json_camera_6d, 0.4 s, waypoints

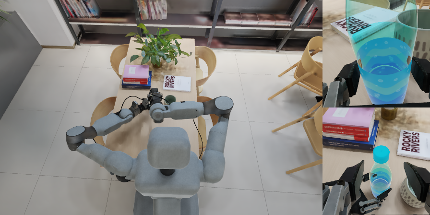R -47 -102 1250, -7 -40 91, 100 -9 4, 57. L -42 -53 1427, 69 -36 63, 68 63 -38, 58. Camera 1271, -2 -51 -86
{"right": {"position": [-0.047, -0.102, 1.250], "rotation": [-0.065, -0.910, -0.410, 0.995, -0.089, 0.040], "gripper": 0.057}, "left": {"position": [-0.042, -0.053, 1.427], "rotation": [0.261, -0.691, -0.674, 0.676, 0.629, -0.384], "gripper": 0.058}}

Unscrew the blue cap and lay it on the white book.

{"right": {"position": [-0.052, -0.124, 1.294], "rotation": [-0.065, -0.908, -0.414, 0.995, -0.089, 0.039], "gripper": 0.050}, "left": {"position": [-0.042, -0.053, 1.426], "rotation": [0.260, -0.692, -0.673, 0.676, 0.629, -0.385], "gripper": 0.017}}
